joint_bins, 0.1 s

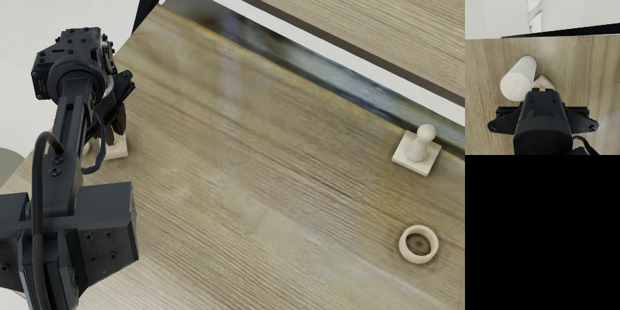R joints 36 32 -4 1 62 -50, 319 234 46, 0 0 -100, 100 -8 0, 8. Camera 55 -78 748, 39 22 -89, 49 -87 0

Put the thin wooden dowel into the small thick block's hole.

128 128 128 128 128 128 109
